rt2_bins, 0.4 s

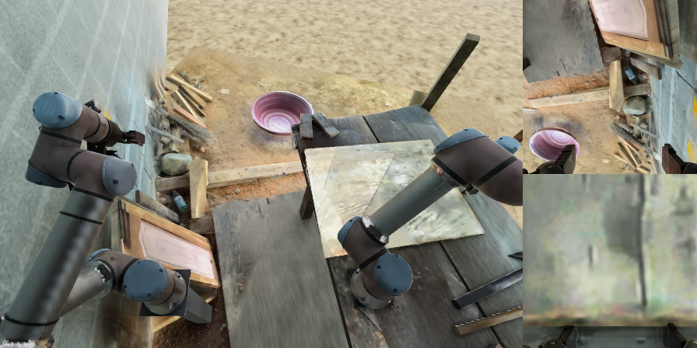R 447 -929 7, 0 0 -100, 100 6 0, 87. L 374 451 437, 47 1 -88, 0 100 1, 87. Camera -187 37 1079, 56 -2 -83, -2 -100 0

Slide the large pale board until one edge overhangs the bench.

0 127 147 128 127 128 126 0 128 128 128 128 128 128 1
